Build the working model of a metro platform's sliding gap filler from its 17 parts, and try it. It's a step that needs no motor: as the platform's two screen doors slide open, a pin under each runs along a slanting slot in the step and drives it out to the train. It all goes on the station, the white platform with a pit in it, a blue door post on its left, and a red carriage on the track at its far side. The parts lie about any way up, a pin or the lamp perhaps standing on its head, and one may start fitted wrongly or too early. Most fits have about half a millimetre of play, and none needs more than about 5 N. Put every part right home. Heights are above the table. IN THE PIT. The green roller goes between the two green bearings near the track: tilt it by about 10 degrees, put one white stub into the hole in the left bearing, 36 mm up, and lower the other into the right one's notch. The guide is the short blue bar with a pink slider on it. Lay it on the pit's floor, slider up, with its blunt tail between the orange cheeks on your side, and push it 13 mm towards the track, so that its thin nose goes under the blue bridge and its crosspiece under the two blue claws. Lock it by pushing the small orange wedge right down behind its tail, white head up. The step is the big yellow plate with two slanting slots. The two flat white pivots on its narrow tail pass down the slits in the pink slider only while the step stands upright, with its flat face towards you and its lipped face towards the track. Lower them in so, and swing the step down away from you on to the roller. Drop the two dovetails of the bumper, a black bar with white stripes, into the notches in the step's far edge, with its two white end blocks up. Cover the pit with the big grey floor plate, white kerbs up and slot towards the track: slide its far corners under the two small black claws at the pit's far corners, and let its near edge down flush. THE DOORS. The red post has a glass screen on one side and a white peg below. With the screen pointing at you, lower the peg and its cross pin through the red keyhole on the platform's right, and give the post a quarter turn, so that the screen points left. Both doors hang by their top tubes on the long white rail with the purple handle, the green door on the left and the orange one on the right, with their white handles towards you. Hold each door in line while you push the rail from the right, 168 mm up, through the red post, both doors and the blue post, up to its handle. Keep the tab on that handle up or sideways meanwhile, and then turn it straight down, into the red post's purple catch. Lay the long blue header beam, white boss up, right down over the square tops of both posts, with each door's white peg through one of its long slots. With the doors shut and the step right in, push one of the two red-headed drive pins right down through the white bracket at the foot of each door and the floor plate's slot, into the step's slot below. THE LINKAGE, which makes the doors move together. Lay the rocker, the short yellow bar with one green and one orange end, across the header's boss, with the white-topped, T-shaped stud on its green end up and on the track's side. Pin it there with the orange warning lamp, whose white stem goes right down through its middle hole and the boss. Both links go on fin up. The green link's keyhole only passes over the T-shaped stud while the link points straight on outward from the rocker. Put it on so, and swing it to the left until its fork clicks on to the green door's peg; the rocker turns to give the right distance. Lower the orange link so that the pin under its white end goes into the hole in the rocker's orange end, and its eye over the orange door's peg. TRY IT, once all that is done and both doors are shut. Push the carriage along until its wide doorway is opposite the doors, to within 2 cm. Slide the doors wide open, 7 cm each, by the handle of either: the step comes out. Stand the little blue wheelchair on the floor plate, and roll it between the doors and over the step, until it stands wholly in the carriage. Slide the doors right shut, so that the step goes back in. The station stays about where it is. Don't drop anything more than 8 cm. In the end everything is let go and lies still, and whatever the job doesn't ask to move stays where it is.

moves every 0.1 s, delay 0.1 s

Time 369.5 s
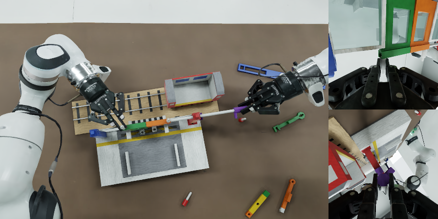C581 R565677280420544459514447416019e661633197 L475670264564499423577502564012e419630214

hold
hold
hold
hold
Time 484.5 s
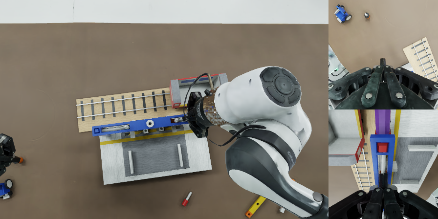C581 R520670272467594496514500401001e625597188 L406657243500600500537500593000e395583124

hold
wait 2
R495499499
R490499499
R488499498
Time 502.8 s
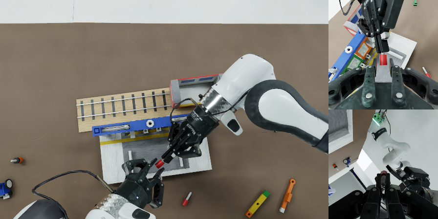C581 R505660242435531431541438433008e636623207 L501661240543579544561511421028e392582134

L501500501500500500472
L500500501500500500484
L500500501500500500484
L500500501500500500484
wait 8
R500500501500500500514
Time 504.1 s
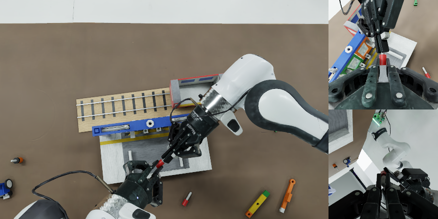C581 R505660242435531431541438433008e636623207 L501661239542579545561511422015e392582134

R500500501500500500512
R500500501500500500512
hold
hold
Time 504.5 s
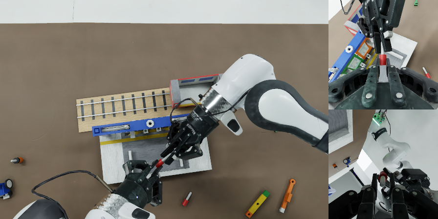C581 R505660242435531431541438433020e636623207 L501661240542579545561511422015e392582134

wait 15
R508497507
R515494515
R529488528501500499500
R541484539
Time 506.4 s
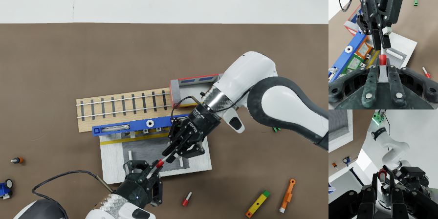C581 R507658244435531431542438433020e636623208 L501661240542579545561511422015e392582134

R555488537511498496500 L497505503504505506490
R565493530520496494500 L493510505508509511490
R571498519528494492500 L486519510514517522490
R574500511533492491500 L480528514518523530490
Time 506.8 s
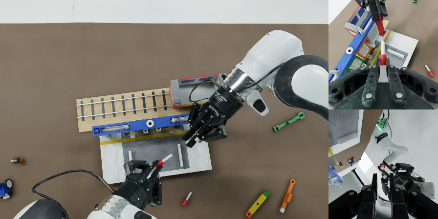C581 R524655256438540433543446428020e639622206 L500662240539579547553522418015e393582134

R576501505536490488500 L475535518520527536490
R576504502537489485500 L474539519520529539490
R576506499537487483500 L474540518517530541490
R576509498537486481500 L475539517515530542490
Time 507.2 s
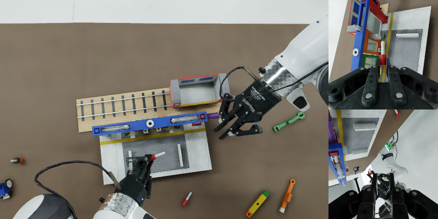C581 R543653260445560443547466419020e645617199 L493669244525580554520551416015e397581134

R576511498535485480500 L478534516512527539490
R577513498534484480500 L481529515509524535490
R578514498532483479500e504454436 L487521514506518526490
R579515498531482478500e504459435 L491516513504514520490
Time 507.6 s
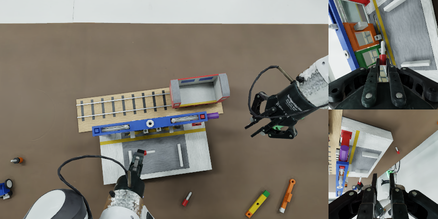C581 R565653262460583461556489418020e650608186 L486679247509580560475560424015e402581137

R578515499529482476500 L496510510502508512490
R576516500528482475500 L498506508501504507490
R566517500524483477500 L500503506501502504490
R557517500521485478500 L500502506
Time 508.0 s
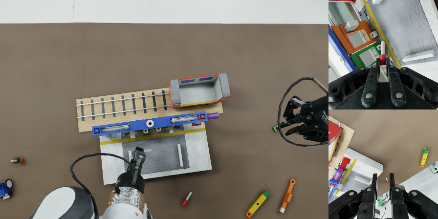C581 R587652264480596483568501427020e656602171 L485681249504579561462558428015e404580138

R543518499515488482500 L500503505
R531517498511490485500 L500503505
R518516497506493489500 L500503505
R509515497504495492500 L501503504
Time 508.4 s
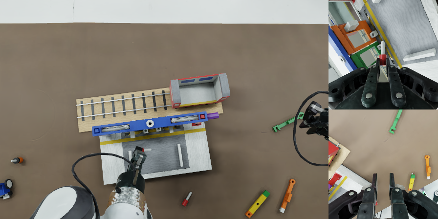C581 R601653265494600498576503434020e659600161 L484681249503579562460558429015e405580139

R504514497502496494500 L501502502
R503513497502497494500
R503513497501497494500
R503512497501497495500
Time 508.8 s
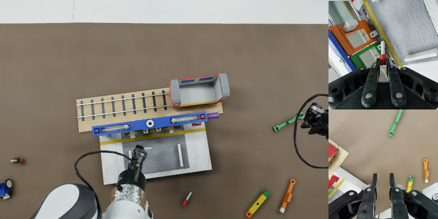C581 R601654265496600499576503435020e659600160 L485682250503579561460557429015e406580140

R503511497501498495500
R504508498501499496500
R504504499500500496500
R503500501
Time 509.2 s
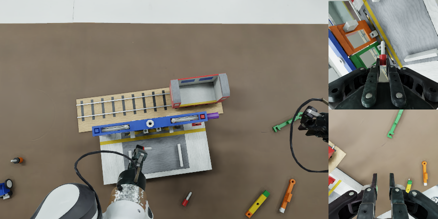C581 R602657264498600500578501437020e659599159 L485682250503579561460557429015e406580140

R502498502
R500497502
R500497502
R500497502
